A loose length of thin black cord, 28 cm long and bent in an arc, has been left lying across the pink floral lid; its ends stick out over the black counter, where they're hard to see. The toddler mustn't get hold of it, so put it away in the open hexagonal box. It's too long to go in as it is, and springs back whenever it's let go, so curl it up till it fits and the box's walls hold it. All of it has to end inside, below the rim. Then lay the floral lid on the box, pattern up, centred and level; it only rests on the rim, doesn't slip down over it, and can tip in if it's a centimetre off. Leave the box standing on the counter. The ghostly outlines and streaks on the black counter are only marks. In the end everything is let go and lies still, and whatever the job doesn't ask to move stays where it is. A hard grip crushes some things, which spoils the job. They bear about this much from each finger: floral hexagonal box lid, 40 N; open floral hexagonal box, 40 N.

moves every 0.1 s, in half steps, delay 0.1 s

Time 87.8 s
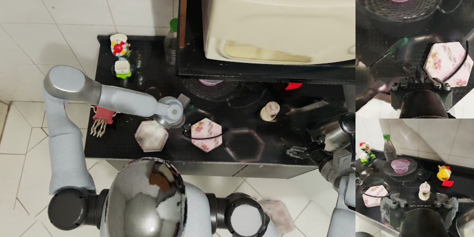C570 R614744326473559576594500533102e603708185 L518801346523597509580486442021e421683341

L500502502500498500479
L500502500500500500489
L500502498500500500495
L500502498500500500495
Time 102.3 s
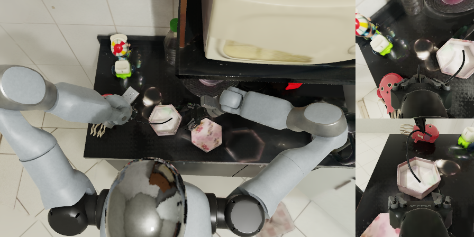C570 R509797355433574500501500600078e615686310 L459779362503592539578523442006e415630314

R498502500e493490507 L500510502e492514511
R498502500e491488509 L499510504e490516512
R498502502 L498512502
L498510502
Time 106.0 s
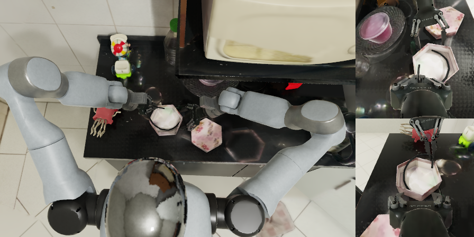C570 R509798355433574500501500600078e614686312 L487788367547586519493525403006e418643326

L523500488498530500495
L517500493500522500495
L516500500502520500495e493514507
L525502488500528500495e496518511
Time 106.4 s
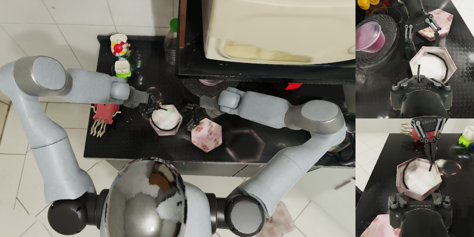C570 R509798355433574500501500600078e614686312 L491789365549587510475525406006e420644327

L519500495500518498495
L516502498498518500495
L517508489496526503495
L514504498500518502495e497516509
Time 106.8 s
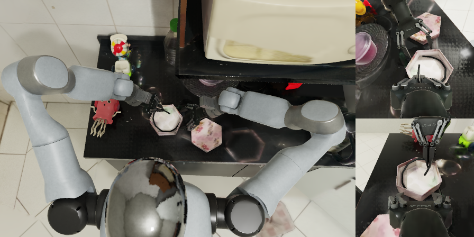C570 R509798355433574500501500600078e614686312 L495790363550587500459524412006e420647329

L504510501499506504495e489518508
L502516500497502505495
L502518500497504507495
L500514500497506507495
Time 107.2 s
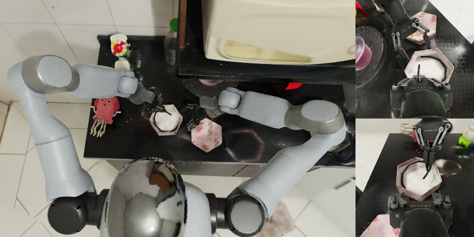C570 R509798355433574500501500600078e614686312 L496792363546589497455521413006e421650331

L500512502e493518507
L500512502499500504495e485522508
L498512500
L500510500498500502495
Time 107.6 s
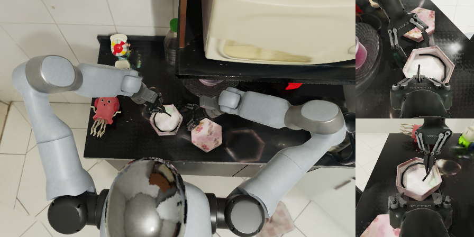C570 R509798355433574500501500600078e614686312 L496795363544590496453519414006e422653333

L496510501497500505495
L498510500
L500508502499500504495e487518506
L498506498e480518503
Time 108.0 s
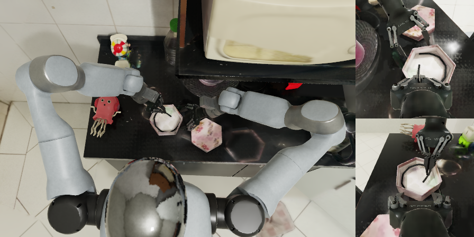C570 R509798355433574500501500600078e614686312 L495797363541591494452516414006e422654334

L498504500498496500495
L494506503498494502495
L494506503498492502495
L494506503498492502495
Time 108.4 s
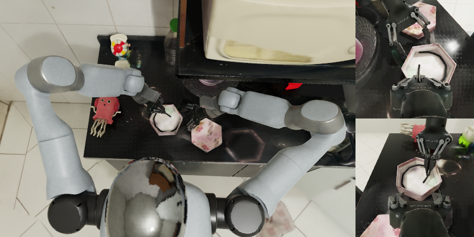C570 R509798355433574500501500600078e614686312 L495798364540592495455515412006e420656334

L494506501499492504495
L492504503499492504495e484512500
L494502501498490502495e478512499
L496502499498492500495
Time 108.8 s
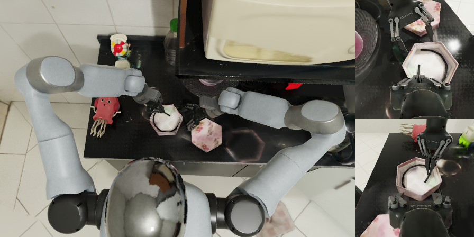C570 R509798355433574500501500600078e614686312 L493799365538593497460513409006e419657334

hold
hold
hold
L500500498500500498514
L500500498500500498514
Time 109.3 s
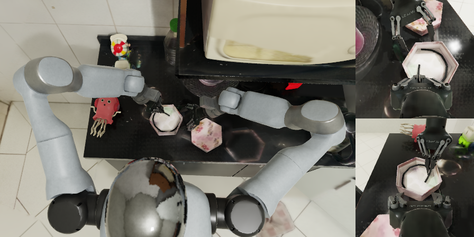C570 R509798355433574500501500600078e614686312 L493799365538592497461513409007e418658334

L500500498500500500511
hold
hold
hold
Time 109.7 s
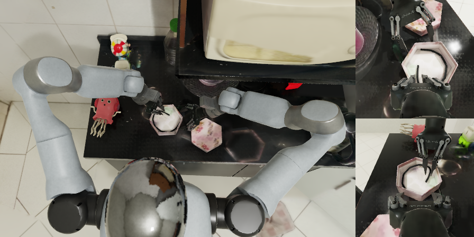C570 R509798355433574500501500600078e616685309 L493799364538592497461513409018e417657334

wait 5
R517488489500506502500 L500488500
R533476481500512502500 L500476500
R559460463501520504500 L500458500
R571444451503524506500 L498446500
R576440444501526506500 L500440500498504502500
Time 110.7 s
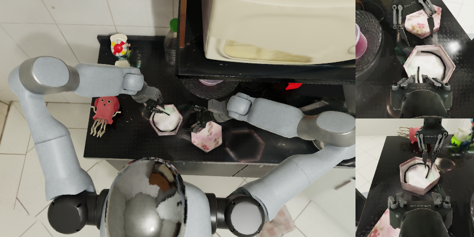C570 R520791349432573511514499599078e625684294 L494791365538593497461513409018e417653331

R572436444501526508500 L500442498499508504500
R573436446501526508500 L502442500499516506528
R573436448501528508500 L504442497497520509528
R568438453503526508500 L504444501497520509540
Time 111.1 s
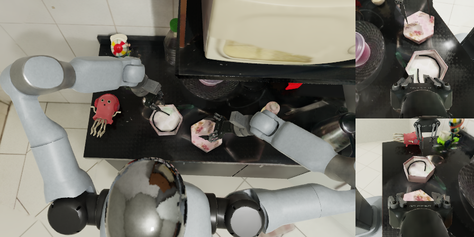C570 R537779339433571524533500594078e635689258 L493780363533594491451509413041e418646328

R564438456503526508500 L503444504499520508529e507482491
R553444466503522508500 L501454504499516506535e501490494
R545452475505518507500 L505460503499512504523
R525474488503510504500 L501480504500506502513
